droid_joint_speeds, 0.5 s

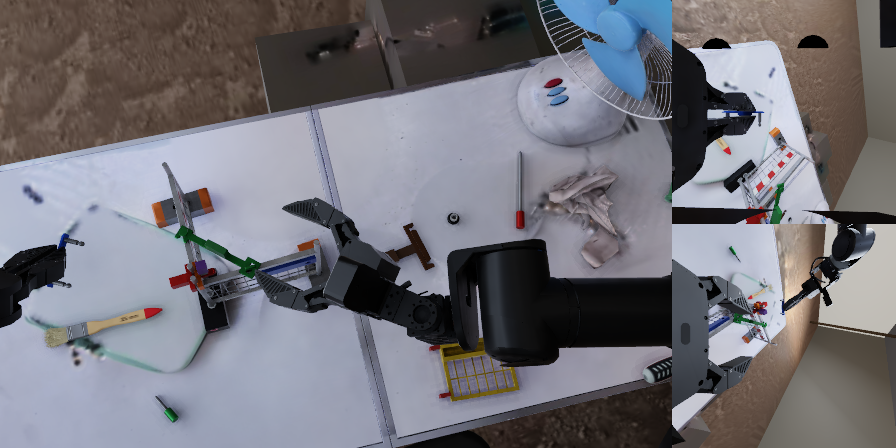R joints -35 -54 62 -134 -50 32 -26, 448 3 236, 70 58 -42, 70 -67 24, 84. L joints -26 46 -15 -90 23 57 -42, 567 311 128, 49 -42 -77, -56 -82 9, 9. Camera 150 21 1112, 32 -11 -94, -33 -94 0

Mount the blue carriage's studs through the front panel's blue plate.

[0.01, 0.26, 0.08, 0.14, 0.39, -0.02, 0.11, 0.22, 0.10, -0.01, 0.16, -0.19, 0.19, 0.07, -0.08, 1.00]
